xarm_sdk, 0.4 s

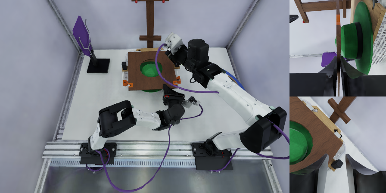R 413 -97 313, 84 48 -24, 53 -68 50, 32. L 287 -67 188, 100 -3 0, 0 6 -100, 5. Camera -117 18 842, 47 4 -88, 0 -100 -4
right.set_servo_cartesian([413.4, -97.4, 312.5, 115.7, -56.2, 97.8])
right.set_gripper_position(314)
left.set_servo_cartesian([287.3, -66.7, 188.4, -90.2, 3.5, -91.9])
left.set_gripper_position(48)

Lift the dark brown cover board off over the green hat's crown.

right.set_servo_cartesian([413.4, -97.4, 312.6, 115.7, -56.2, 97.8])
right.set_gripper_position(316)
left.set_servo_cartesian([305.1, 19.1, 274.5, -92.5, 3.4, -105.7])
left.set_gripper_position(0)
